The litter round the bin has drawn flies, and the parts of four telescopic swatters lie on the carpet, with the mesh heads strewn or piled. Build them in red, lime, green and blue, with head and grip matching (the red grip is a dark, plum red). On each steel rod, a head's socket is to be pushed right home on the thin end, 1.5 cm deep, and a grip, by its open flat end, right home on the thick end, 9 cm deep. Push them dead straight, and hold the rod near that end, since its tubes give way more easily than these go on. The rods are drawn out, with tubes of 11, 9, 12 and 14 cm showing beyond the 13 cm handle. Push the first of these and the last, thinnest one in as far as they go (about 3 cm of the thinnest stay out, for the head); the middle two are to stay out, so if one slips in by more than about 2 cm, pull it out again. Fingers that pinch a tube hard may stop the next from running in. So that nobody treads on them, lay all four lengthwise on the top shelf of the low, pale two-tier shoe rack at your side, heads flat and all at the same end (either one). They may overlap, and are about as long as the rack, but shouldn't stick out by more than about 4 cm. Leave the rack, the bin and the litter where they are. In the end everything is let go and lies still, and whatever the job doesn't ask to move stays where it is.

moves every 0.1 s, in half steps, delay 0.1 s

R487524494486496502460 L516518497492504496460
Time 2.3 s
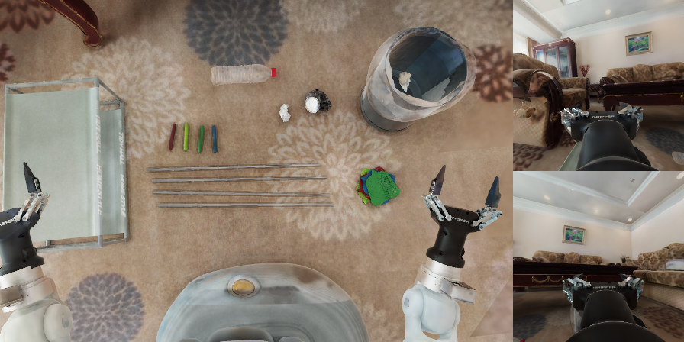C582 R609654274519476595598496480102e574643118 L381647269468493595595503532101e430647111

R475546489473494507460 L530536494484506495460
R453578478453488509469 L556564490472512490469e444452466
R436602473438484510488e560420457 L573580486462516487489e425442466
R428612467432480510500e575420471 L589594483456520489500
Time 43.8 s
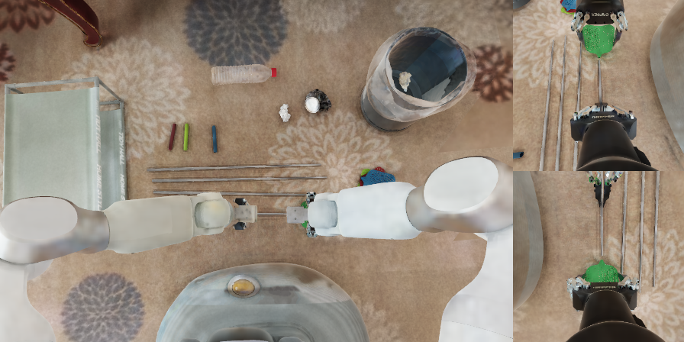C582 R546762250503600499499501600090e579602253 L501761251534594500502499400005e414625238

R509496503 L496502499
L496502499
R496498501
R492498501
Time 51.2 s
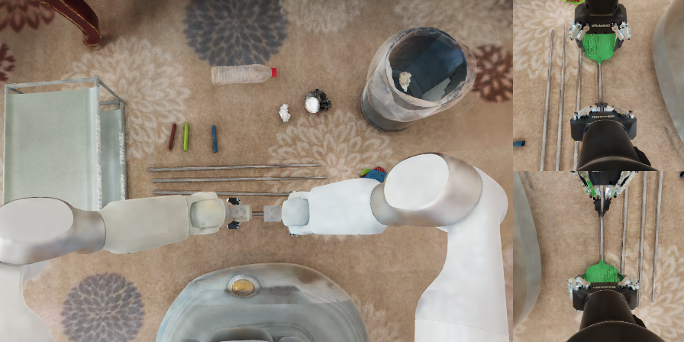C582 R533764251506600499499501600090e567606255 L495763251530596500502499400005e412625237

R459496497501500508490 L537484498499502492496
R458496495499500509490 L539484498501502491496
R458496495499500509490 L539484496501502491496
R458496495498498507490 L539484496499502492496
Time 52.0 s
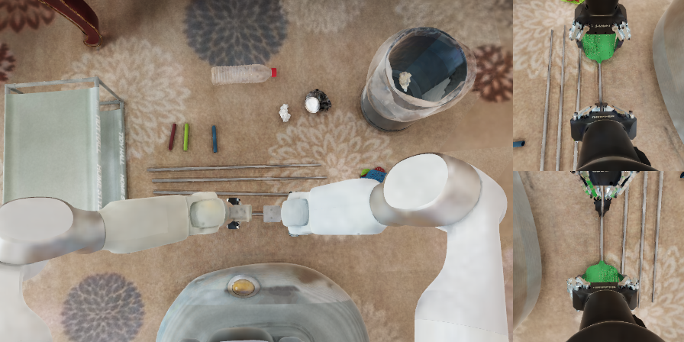C582 R533763251506600499499501600090e567606256 L495763251530596500502499400005e412624237

R460496494499500509490 L539484496499502492496
R460496494498498507490 L539484496499502492496
R460496494499498509490 L539484496499502492496
R461496496499498509490 L539484498499502492496
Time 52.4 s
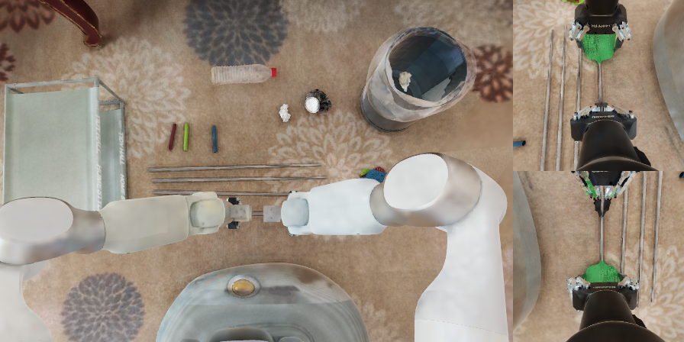C582 R533764251506600499499501600090e567606256 L495763251530596500502500400005e412624237

R461496496499500509490 L539484498499502492496
R461494496499500509490 L539484498499502492496
R461494496501500508490 L539484498501502491496
R461496498500500506490 L539484498501500491496
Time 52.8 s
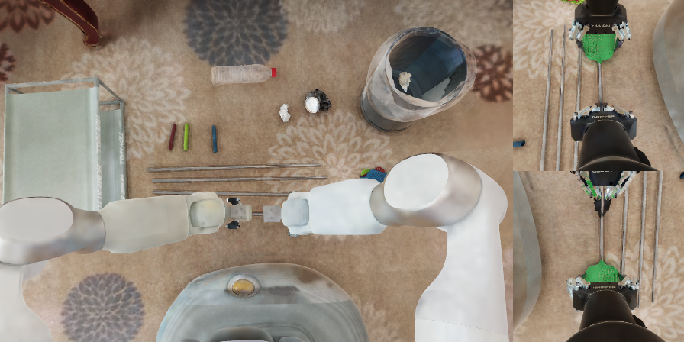C582 R533764251506600499499501600090e567606255 L495763251530596500502499400005e412624237

R461496496498498507490 L539484496499502492496
R460496494498498507490 L539484496499502492496
R459496497501498508490 L537484498499502492496
R460496499501498508490 L538484500499502492496
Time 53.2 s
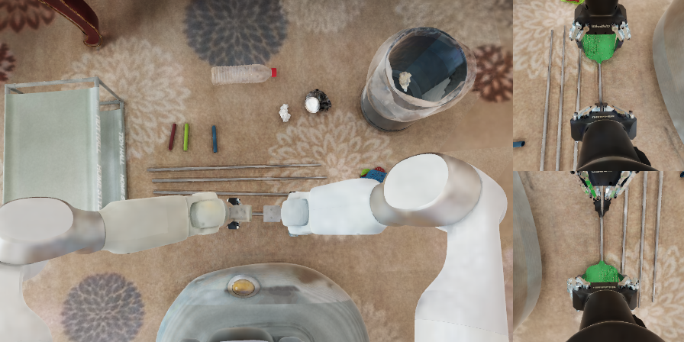C582 R533763251507600499499501600090e567606255 L495763251530596500502499400005e412625237

R459496497499498509490 L537484498499502492496
R461496496499498509490 L539484498499502492496
R461496498499500509490 L539484498501502491496
R461496498501500508490 L539484498501502491496
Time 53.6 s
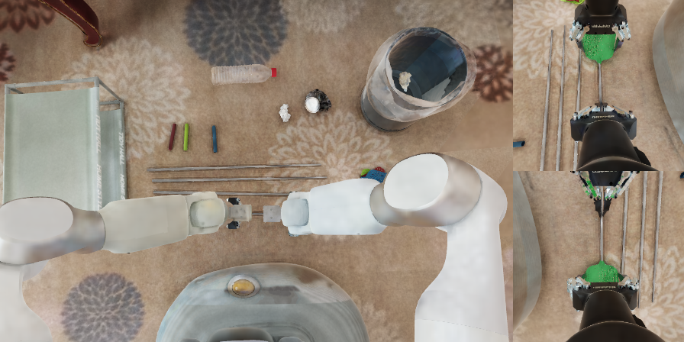C582 R533763251506600499499501600090e567606256 L495763251530596500502499400005e412624237

R461496496501498508490 L539484498499502492496
R460496494498498507490 L539484496499502492496
R461496496498498507490 L539484496499502492496
R461496496498498507490 L539484498499500492496
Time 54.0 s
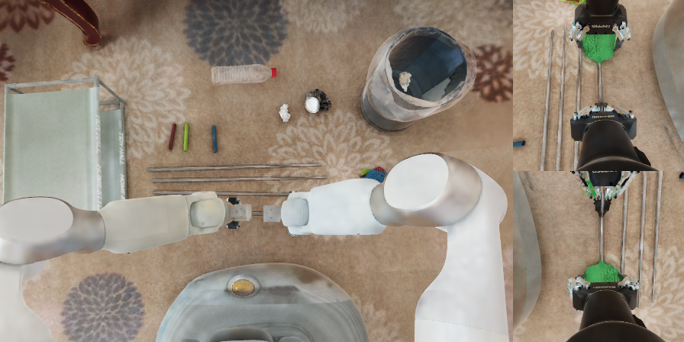C582 R533763251506600499499501600090e567606255 L495763251530596500502499400005e412624237

R461496496501498508490 L539484498499500492496
R461496496501498508490 L539484498501502491496
R463496495499500509490 L539484498501502491496
R462496494498500507490 L539484496499502492496
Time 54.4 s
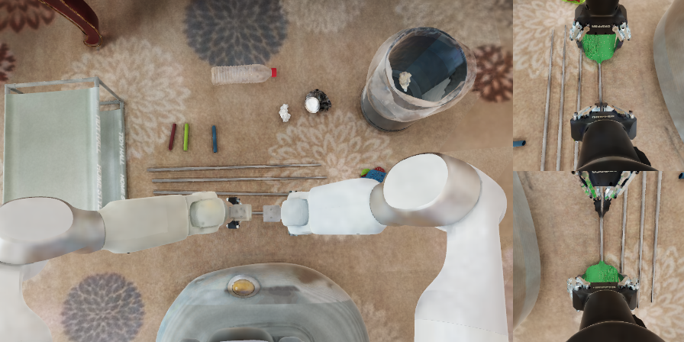C582 R533763251506600499499501600090e567606256 L495763251530596500503499400005e412624237

R460496494498498507490 L539484496499502492496
R461496496500498506490 L539484498499502492496
R461496496501498508490 L539484498499502492496
R461496496501498508490 L539484498499502492496
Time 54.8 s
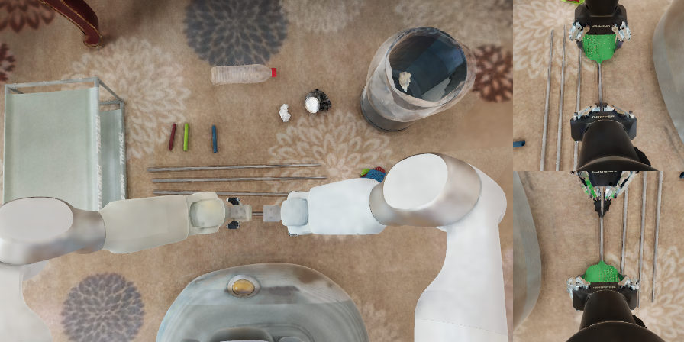C582 R533763251506600499499501600090e567606256 L495763251530596500502499400005e412624237

R461496496499500509490 L539484498501502491496
R463496495499500509490 L539484498501502491496
R463496495499498509490 L539484498499502492496
R461496496498498507490 L539484496499502492496
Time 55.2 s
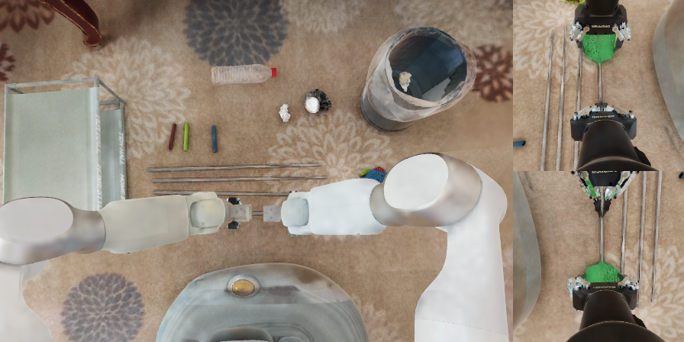C582 R533763251506600499499501600090e567606255 L495763251530596500502499400005e412624237

R461496496500498506490 L539484498499502492496
R461496498501500508490 L539484498501502491496
R461496498501500508490 L539484498501502491496
R462496494499500509490 L539484496499502492496
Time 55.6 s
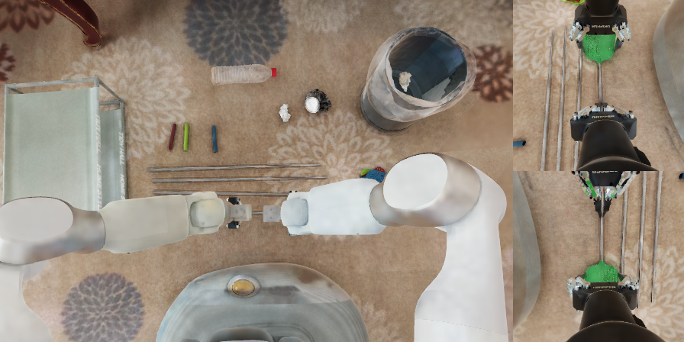C582 R532763251506600500499501600090e567606256 L495763251530596500502500400005e412624237

R462496494498498507490 L539484496499502492496
R462496494498498507490 L539486496499502492496
R463496495498498507490 L539486496499502492496
R461496496499498509490 L539484496499502492496
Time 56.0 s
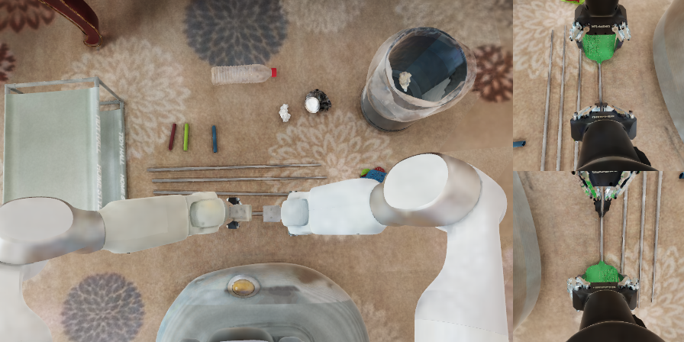C582 R532763251506600499499501600090e567606256 L495763251530596500502499400005e412624237

R461496496501498508490 L539484498499500492496
R461496496501500508490 L539484498501500491496
R463496495498500507490 L539484498499502492496
R461496492498500507490 L539484496499502492496
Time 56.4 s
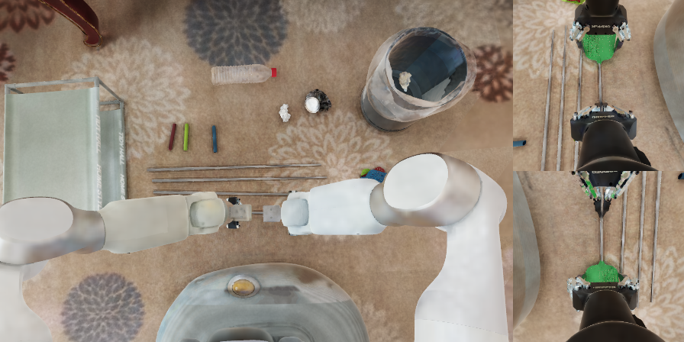C582 R532763251506600499499501600090e567606256 L495763251530596500503499400005e412624237

R461496498501498508490 L537484498501502491496
R461496498501498508490 L537484498501502491496
R462496494498498507490 L539484496499502492496
R462496494498498507490 L539484496499502492496
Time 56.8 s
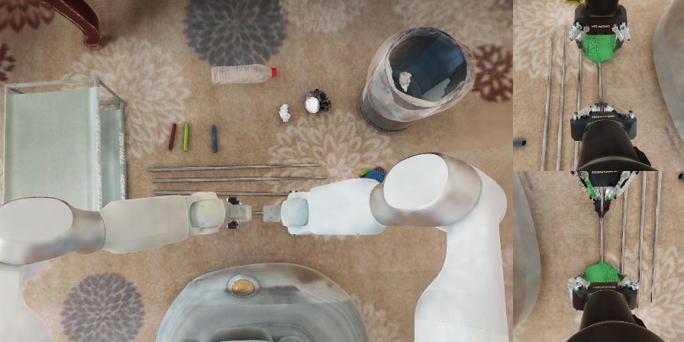C582 R532763251506600499499501600090e567606256 L495763251530595500502500400005e412624237

R463496495498498507490 L539484498499502492496
R463496495499498509490 L539484498499502492496
R461496498501498508490 L539484498499502492496
R463496497501500508490 L540484499501502491496
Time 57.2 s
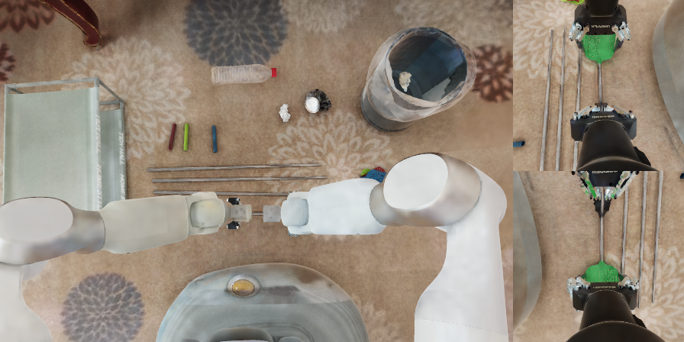C582 R532764251506600499499501600090e567606256 L495763251530596500502499400005e412624237

R463496497500500506490 L539484498501502491496
R463496495498500507490 L539484498499502492496
R462496494498498507490 L539484496499502492496
R463496495500498506490 L539486498499502492496
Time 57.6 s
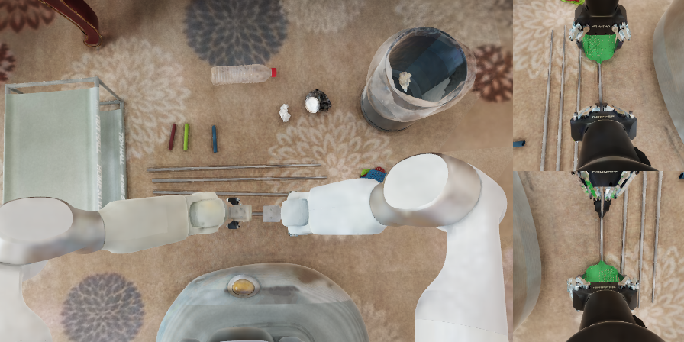C582 R532763251506600499499501600090e567606255 L495763251530595500502499400005e412624237

R463496497501498508490 L539486498501502491496
R463496495499498509490 L539484498499502492496
R462496494498500507490 L539484496499502492496
R463496495498500507490 L539484498500502494496
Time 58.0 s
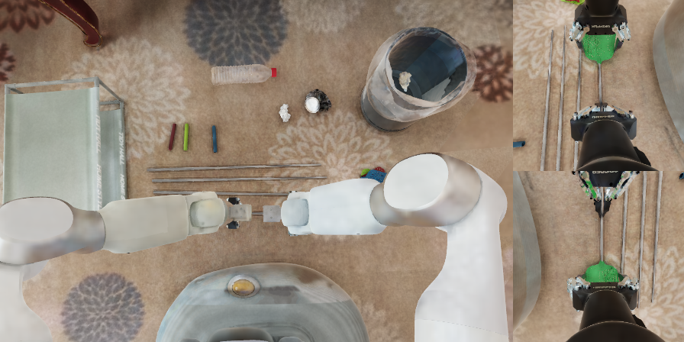C582 R532763251506600499499501600090e567606255 L495763251530595500502499400005e412624237

R461496498501498508490 L537484498502500493496
R461496498501498508490 L537484498501500491496
R462496494498498507490 L539484496499502492496
R462496494498500507490 L539484496499502492496
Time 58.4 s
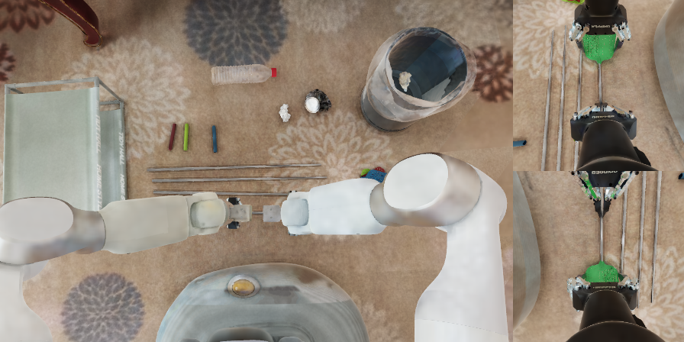C582 R532763251506600499499501600090e567606256 L495763251529596501503500400005e412624237

R463496495498500507490 L539484498499502492496
R463496497501498508490 L539484498499502492496
R463496497501498508490 L537484498499502492496
R463496497500498506490 L540484499499502492496
R486494496498500507514 L539484498499502492496
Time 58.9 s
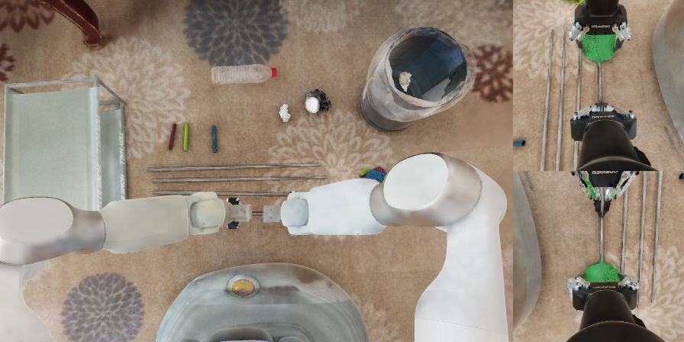C582 R532763251506600499499501600090e567605255 L495763251529596500502499400005e413624237

R508492497498500507512 L539484498501502491496
R518490498500498506510 L537486498501500491496
R539494498 L504498501
R527482498501500502500 L496502501
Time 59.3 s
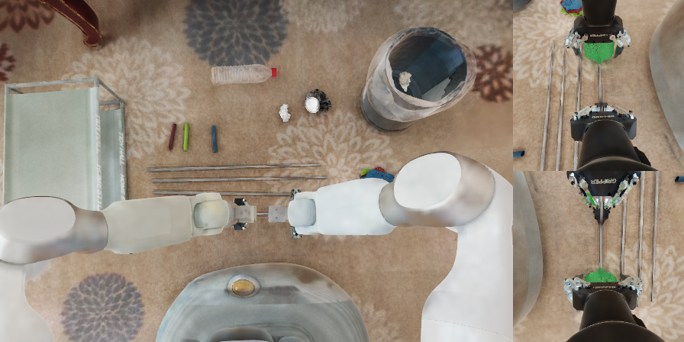C582 R534762251503600499498501600100e570603255 L500761250534594500501500400005e413625238

R515468499 L496502501
R525454500500500506500
R544444498499500509500
R565448498 L477486501499500504496
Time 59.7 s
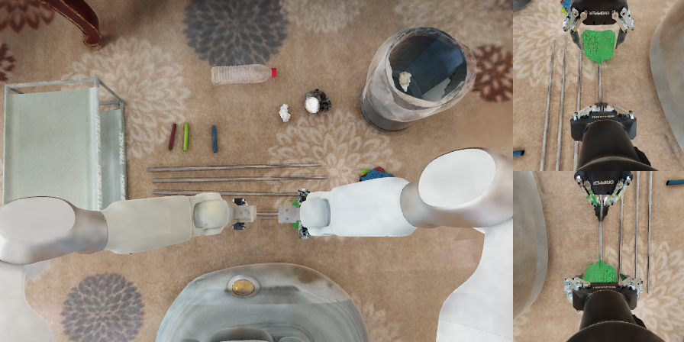C582 R539755251499600499498501600100e576597255 L500761251534594500502500400005e413624238

R561456499499500504500 L456472500499500509496
R546470498 L436436504499496511496
R535480497 L427408501499492511496
R511490496 L439382507501484504496
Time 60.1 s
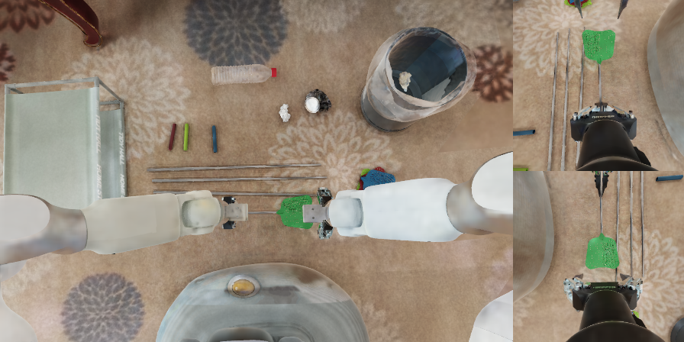C582 R550748251497600499498501600100e586587253 L489752252527596501505499400005e405617237

R505498496e513498494 L459368509499478498496
Re511502494 L459364509499476498496e424410473
R499500496 L453366516501474497496e428406467
L429384515501472497496
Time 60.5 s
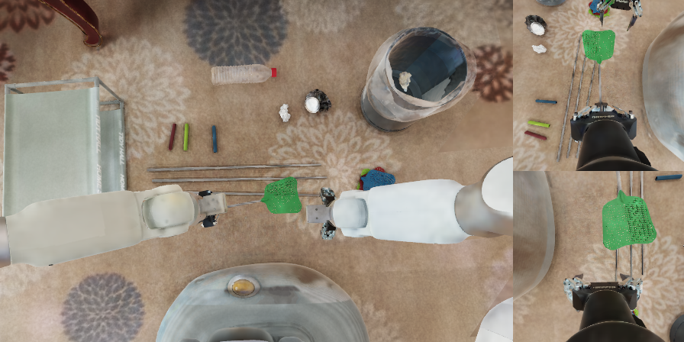C582 R552747251497600499498501600100e588586252 L477727255525597505523499403005e388600232

L408402516500468500496
L389426522500464500496
L383442528501464497496e433444411
L369468524500462500496e443452411
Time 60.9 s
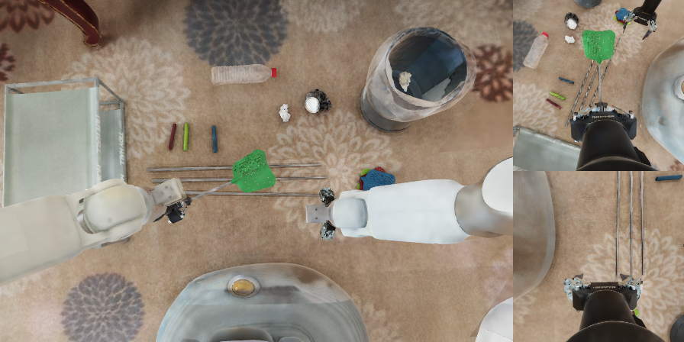C582 R551747251496600499498501600100e588586252 L456709259523597511546499411005e372587216

L366482528502464499496
L361494527500464500496
L357498533501462502496
L359500532501462502496
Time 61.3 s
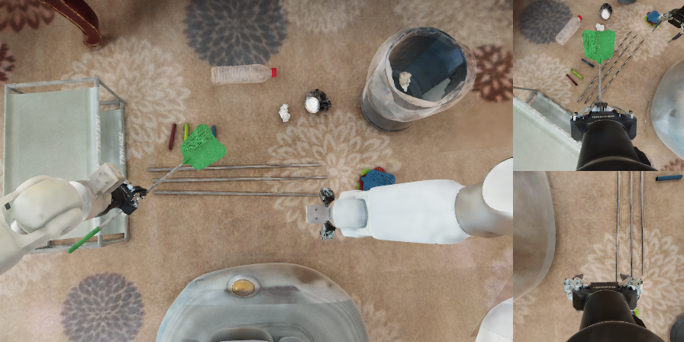C582 R551747251496600499498501600100e588586252 L429705265520597517567499426005e363581199

L358502528500462500496
L356502531502460499496
L354502531503458501496
L354502531501458502496
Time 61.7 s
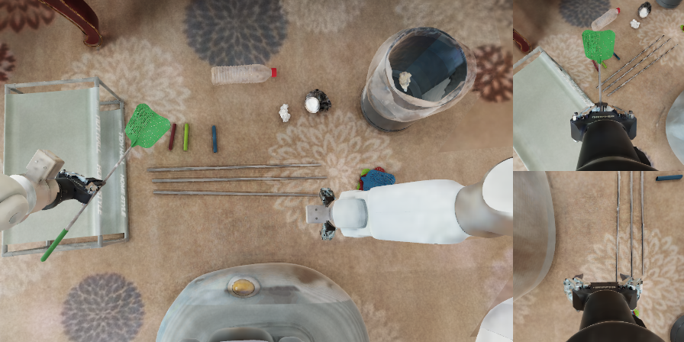C582 R551747251496600499498501600100e588586252 L401706270515596522585499447005e359581187

L355502533501460502496
L353504532501458502496
L352508530500456500496
L352508530501456502496
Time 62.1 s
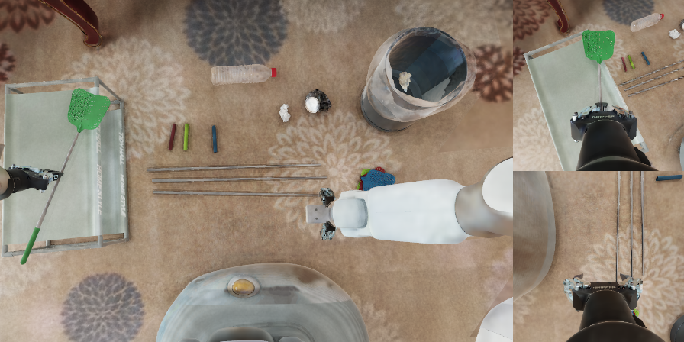C582 R551747251496600499498501600100e588586252 L372707276508597525597499475005e359581185

L353508532501456504496
L377514528501464502496
L397520521501470502496
L435526513501480502496
